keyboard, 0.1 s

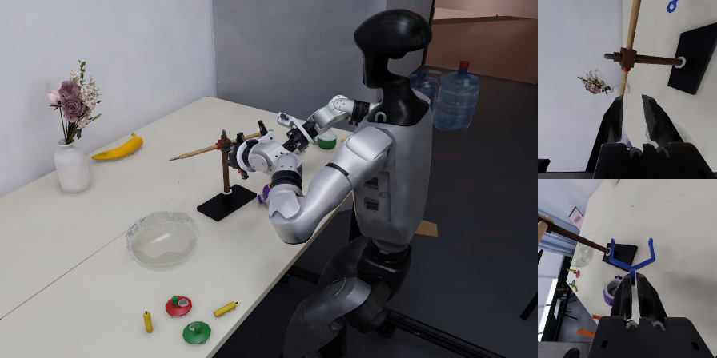R 20 630 1135, -78 57 -26, 20 63 75, 7. L -97 527 962, -60 36 71, 33 93 -19, 25. Camera 718, 0 52 85, 100 0 0

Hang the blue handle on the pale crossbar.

R> d5 r3 s14 k4 q2 j2 x7 L> d9 f1 w5 i2 e2 j2 x1
